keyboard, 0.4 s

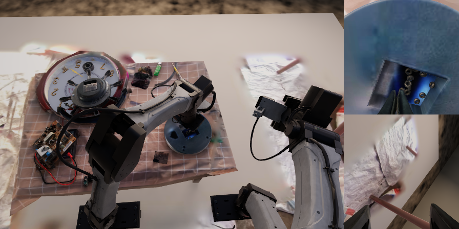R 360 528 298, 29 67 68, 25 -74 63, 58. L 51 656 303, 8 100 6, 72 -1 -69, 4. Camera 702, -2 88 47, 100 2 0

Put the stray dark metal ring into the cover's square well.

L> d1 x4
